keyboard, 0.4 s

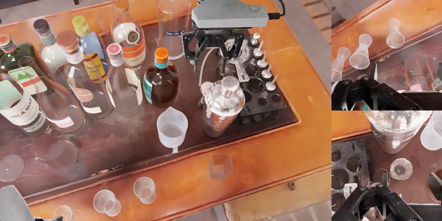R 105 619 398, 0 89 -45, -100 -2 -4, 62. L -236 572 54, 6 96 28, -98 0 20, 87. Camera 761, 0 91 42, 100 0 0

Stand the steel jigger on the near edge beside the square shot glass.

R> d2 f11 s4 L> a1 r1 s1
